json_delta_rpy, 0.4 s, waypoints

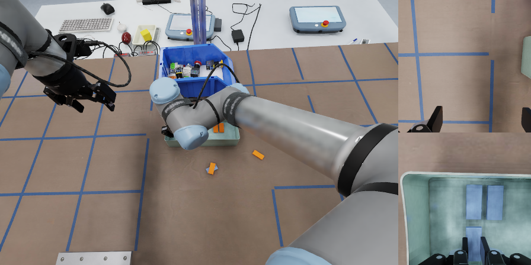R 518 87 26, 0 1 -100, -1 -100 -1, 18. L 509 294 275, 0 0 -100, -2 -100 0, 89. Camera 226 -14 696, 42 4 -91, -2 -100 -5

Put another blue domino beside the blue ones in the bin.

{"right": {"position": {"x": -0.4, "y": -0.7, "z": 11.6}, "rotation": {"roll": -0.2, "pitch": -0.1, "yaw": 0.0}, "grip": 0.32}, "left": {"position": {"x": 0.3, "y": 0.2, "z": 0.2}, "grip": 1.00}}
